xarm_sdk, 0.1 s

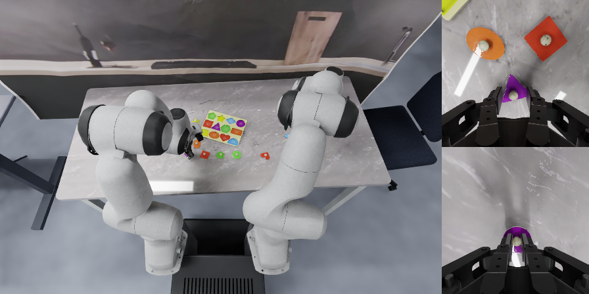R 580 -506 50, 1 -2 -100, -96 29 -1, 12. L 393 146 24, 0 0 -100, -87 -49 0, 33. Camera -198 -43 1121, 49 2 -87, -1 -100 -2
right.set_servo_cartesian([580.3, -505.6, 49.9, -179.2, -0.9, -106.6])
right.set_gripper_position(117)
left.set_servo_cartesian([393.5, 146.3, 23.9, -179.9, 0.2, -60.5])
left.set_gripper_position(335)

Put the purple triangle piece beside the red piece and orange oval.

right.set_servo_cartesian([574.3, -464.6, 69.6, -180.1, -0.4, -106.6])
right.set_gripper_position(0)
left.set_servo_cartesian([393.6, 145.9, 58.7, -179.9, 0.0, -60.5])
left.set_gripper_position(336)
